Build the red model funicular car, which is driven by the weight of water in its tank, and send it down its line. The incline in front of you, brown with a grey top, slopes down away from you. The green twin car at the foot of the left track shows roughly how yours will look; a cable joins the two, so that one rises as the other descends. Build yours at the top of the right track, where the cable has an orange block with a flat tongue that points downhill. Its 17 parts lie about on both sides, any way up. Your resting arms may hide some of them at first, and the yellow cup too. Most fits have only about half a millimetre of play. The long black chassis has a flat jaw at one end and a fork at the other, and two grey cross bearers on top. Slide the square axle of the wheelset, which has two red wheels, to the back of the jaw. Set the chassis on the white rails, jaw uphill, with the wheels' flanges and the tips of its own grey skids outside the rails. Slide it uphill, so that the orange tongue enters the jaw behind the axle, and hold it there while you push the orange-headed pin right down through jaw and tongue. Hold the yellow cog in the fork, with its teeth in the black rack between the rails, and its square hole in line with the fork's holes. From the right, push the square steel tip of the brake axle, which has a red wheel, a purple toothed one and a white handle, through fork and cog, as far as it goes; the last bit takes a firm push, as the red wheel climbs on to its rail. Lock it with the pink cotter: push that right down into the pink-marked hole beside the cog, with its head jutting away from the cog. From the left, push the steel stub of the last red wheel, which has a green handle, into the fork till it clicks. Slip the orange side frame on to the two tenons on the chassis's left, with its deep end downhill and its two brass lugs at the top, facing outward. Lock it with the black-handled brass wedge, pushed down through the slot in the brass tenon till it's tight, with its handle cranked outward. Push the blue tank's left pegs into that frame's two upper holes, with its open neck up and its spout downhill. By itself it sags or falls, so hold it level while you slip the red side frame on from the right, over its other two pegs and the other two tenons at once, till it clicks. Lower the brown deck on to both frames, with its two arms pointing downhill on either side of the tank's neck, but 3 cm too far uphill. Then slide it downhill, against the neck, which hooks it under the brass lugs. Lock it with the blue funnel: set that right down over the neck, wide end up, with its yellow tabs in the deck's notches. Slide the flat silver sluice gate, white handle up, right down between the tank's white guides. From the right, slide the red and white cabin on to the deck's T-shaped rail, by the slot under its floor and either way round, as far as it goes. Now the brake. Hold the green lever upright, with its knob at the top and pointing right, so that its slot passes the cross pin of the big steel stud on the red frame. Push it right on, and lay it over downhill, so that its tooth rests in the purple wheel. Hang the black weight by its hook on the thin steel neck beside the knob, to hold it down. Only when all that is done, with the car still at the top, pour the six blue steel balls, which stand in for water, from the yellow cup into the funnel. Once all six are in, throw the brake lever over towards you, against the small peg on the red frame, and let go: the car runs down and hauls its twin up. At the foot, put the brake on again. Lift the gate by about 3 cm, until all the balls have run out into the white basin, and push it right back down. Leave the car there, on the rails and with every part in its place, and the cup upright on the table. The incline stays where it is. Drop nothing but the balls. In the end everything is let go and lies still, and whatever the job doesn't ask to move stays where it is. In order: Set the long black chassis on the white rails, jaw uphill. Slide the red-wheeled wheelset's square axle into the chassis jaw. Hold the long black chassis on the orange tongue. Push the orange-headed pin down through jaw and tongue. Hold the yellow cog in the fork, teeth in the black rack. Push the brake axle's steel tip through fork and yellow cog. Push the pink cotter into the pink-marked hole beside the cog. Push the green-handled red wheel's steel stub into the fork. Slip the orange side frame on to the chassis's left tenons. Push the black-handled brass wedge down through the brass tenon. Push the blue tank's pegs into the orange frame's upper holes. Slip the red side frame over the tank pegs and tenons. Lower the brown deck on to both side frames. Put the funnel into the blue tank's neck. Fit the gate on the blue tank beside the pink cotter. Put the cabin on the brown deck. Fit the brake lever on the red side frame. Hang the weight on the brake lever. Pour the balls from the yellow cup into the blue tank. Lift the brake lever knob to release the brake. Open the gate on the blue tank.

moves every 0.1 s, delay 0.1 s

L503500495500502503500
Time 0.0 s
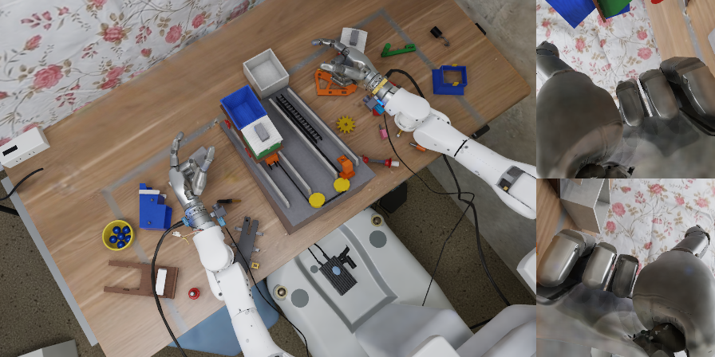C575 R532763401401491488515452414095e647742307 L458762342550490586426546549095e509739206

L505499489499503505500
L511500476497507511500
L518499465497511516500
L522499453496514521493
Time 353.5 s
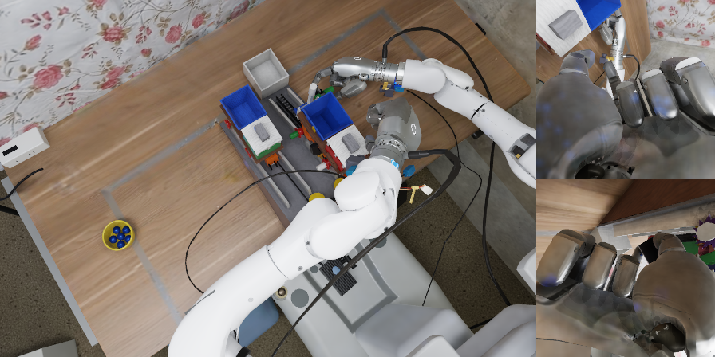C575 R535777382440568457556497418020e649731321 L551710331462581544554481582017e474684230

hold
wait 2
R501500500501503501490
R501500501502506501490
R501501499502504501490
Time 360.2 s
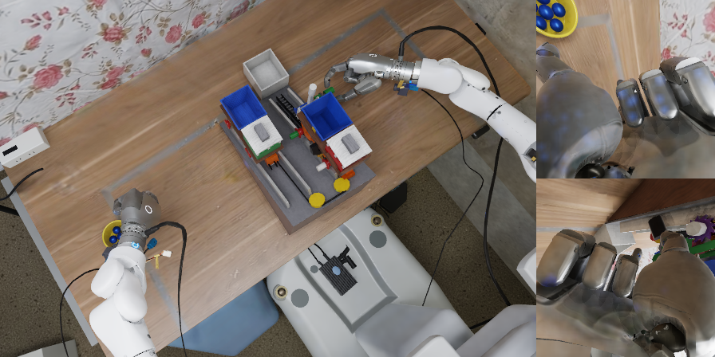C575 R543774383438567460554500416035e657731319 L412770296432572512516499599092e476690193

L477531480500496500500
L482525484499497500500
L485519487499497501500
L491512493
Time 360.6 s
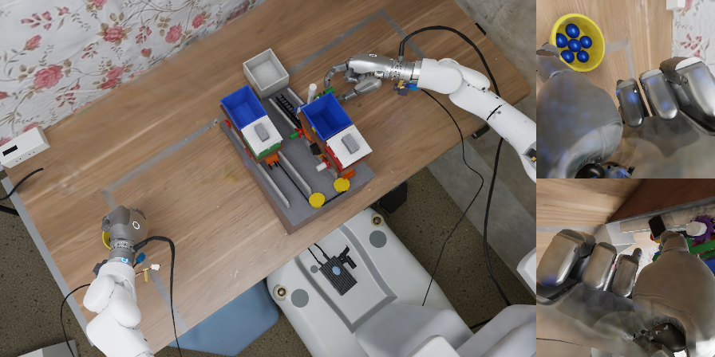C575 R543774383438567460554500416035e657731319 L403781289430571508512500599092e477696196

L494508496
L498504498
hold
hold
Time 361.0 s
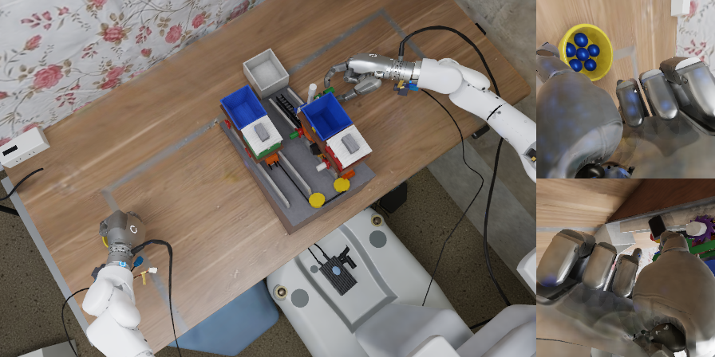C575 R543774383438567460554500416035e657731319 L401784287430571507511501599092e477698198

hold
L494508500502502500500
L488518499503504501500
L487521498
L492517500
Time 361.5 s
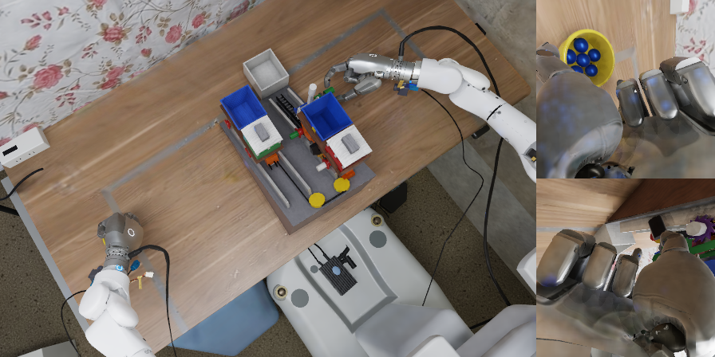C575 R543774383438567460554500416035e657731319 L398788287429570511514498599092e477700201

L493512503
L493512502
L497508502501500500490
L500503502501500500490
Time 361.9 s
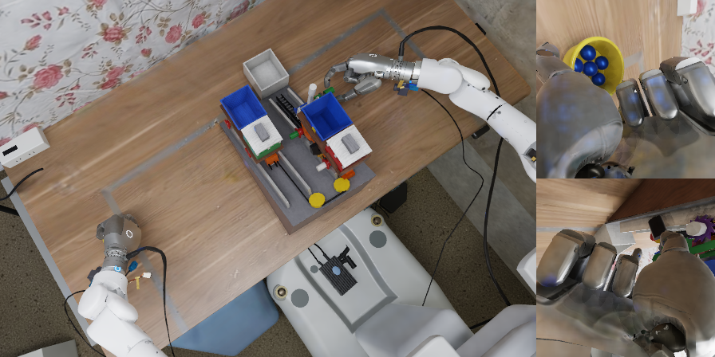C575 R543774383438567460554500416035e657731319 L396793287430570512514498599091e477703207

L501501501500500500484
L502502500500500499490
L501502500500500500460
L501502501500500500460
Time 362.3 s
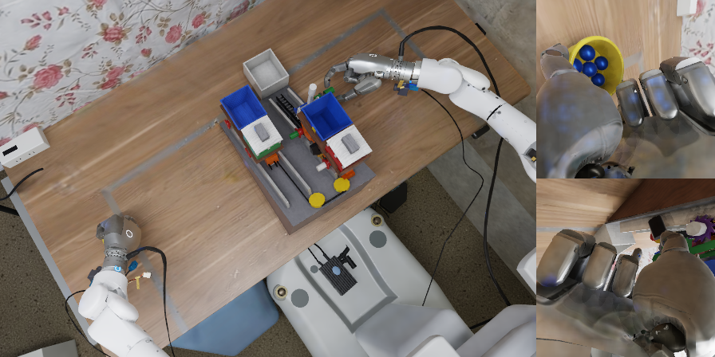C575 R543774383438567460554500416035e657731319 L395794287429570512514497599075e478703208

L502502501500500500460
L502501500500500499460
L502501500
L501493500
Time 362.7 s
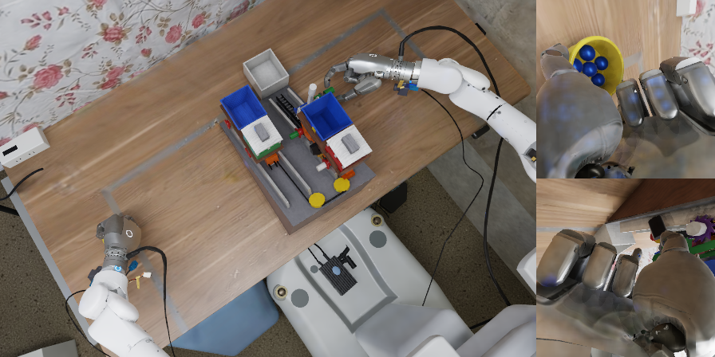C575 R543774383438567460554500416035e657731319 L395794288430570512514497599075e477703207

L501485500
L499471500
L496460502
L495470502
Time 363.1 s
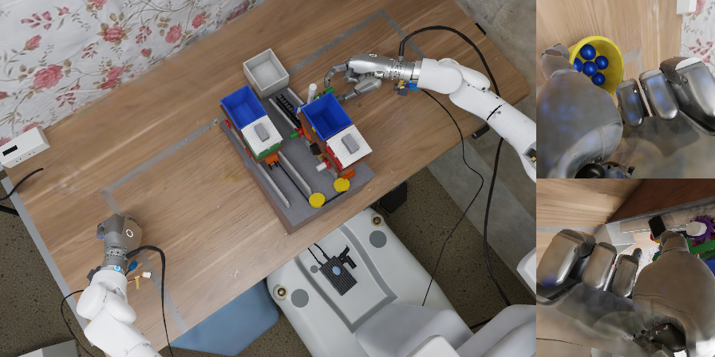C575 R543774383438567460554500416035e657731319 L397789287431571511514499599075e477701205

L495484503
L497494502
L497494502
L497494502
L497494502
L497495501
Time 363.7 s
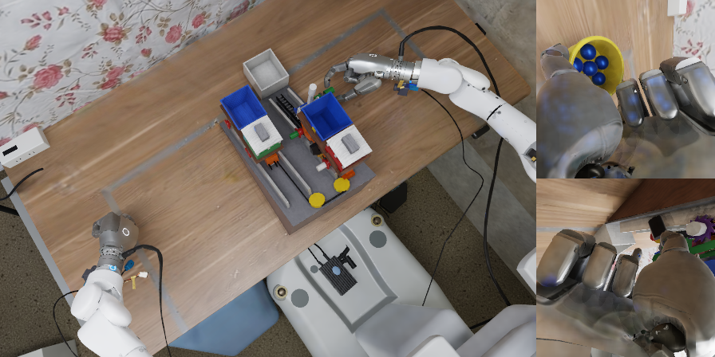C575 R543774383438567460554500416035e657731319 L397784287430571512514498599075e476698202

L498496501
L499498501
hold
hold
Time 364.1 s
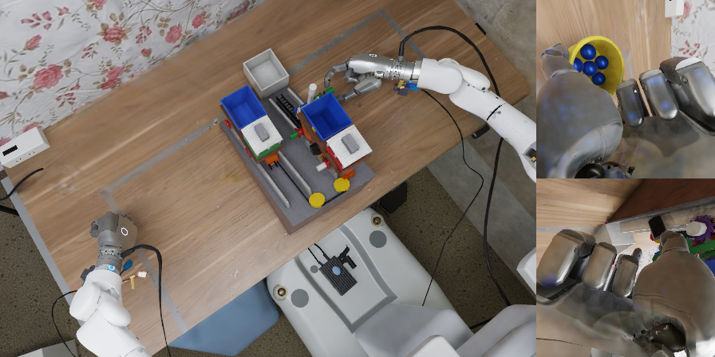C575 R543774383438567460554500416035e657731319 L396783287430570512514498599075e476698202

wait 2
R502497501 L502496504
R504493503 L505492508
R510484508 L512482517503501500490
R514478511 L517474524504501500490
R516475513 L526466531505501499490
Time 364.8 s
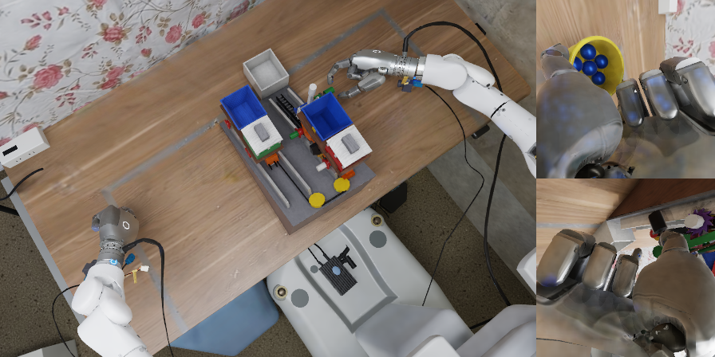C575 R546770385438567459554500416035e659729320 L399778292430570513514495599075e476697200

R515475511 L532461534505501499490
R513480509 L536457535505502498490
R510484508 L537457534505502498490
R507490505 L539457533505502498490
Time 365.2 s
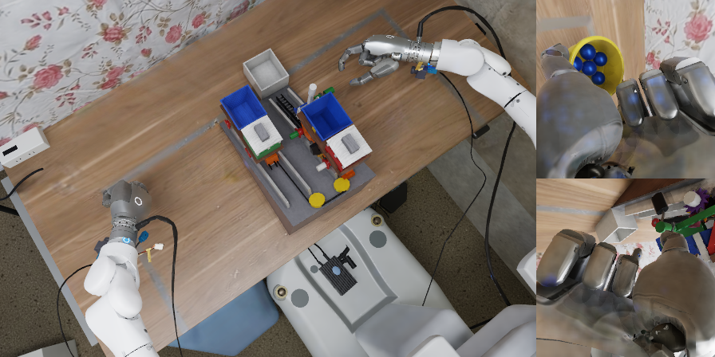C575 R551761390438567460554500416035e662726321 L411763306432571518514488598075e476693196

R504493503 L541457532504502498490
R502497501 L543459530504502497490
L544458530504502497490e501504502
L546459529504503497490e501507504
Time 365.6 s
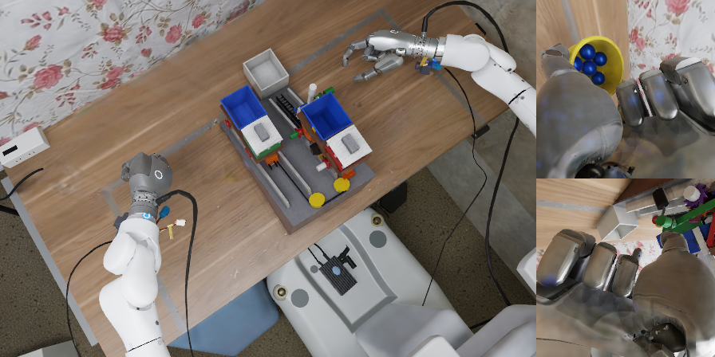C575 R553758391438567460554500416035e663725322 L427747318435573523514482597075e475691195

L550461529504503496490
L553466527503503496490
L553466527503503496490
L556466527503503496490
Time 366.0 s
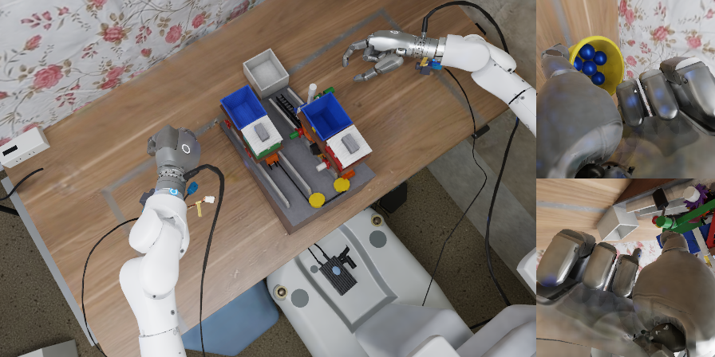C575 R553759391438567460554500416035e663725322 L446732328440576527515477596075e475693198

L556468526502503496490
L559471525502504496490
L561473525502505496490
L564479523501505496490e502513530
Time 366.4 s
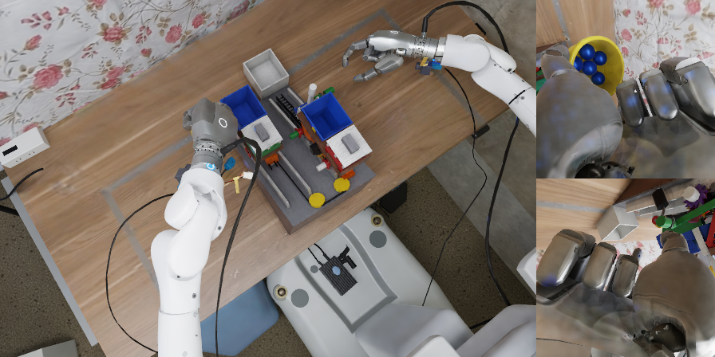C575 R553758391438567460554500416035e663725322 L470720339447579531516474595075e475695206

L565482522500506496490e504513534
L567485520500506496490
L567486519500506496490
L570492516499507496490
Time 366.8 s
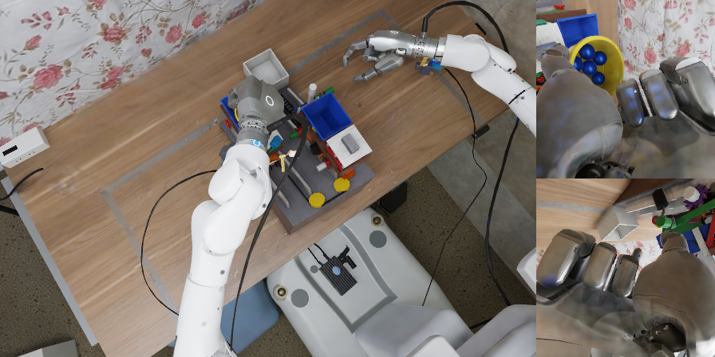C575 R553758391438567460554500416035e663725322 L491715345452582532520474595075e476699217

L570495515498508497490
L571500512497508497490
L571502510497509497490
L567505506497509498490
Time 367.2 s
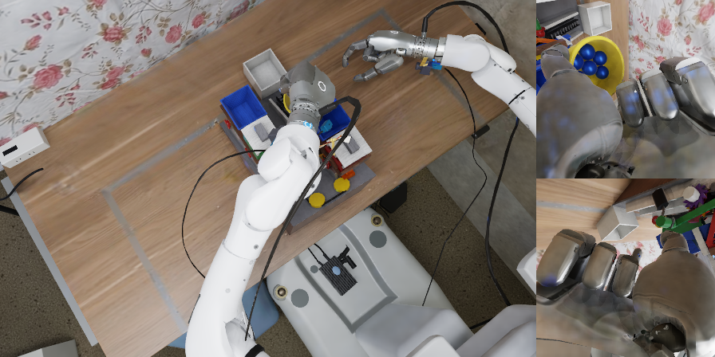C575 R553758391438567460554500416035e663725322 L517714350459585533527476593075e480702231

L562508503497509499490
L553509500498508500490
L546510499498507501490
L536509498498506501490
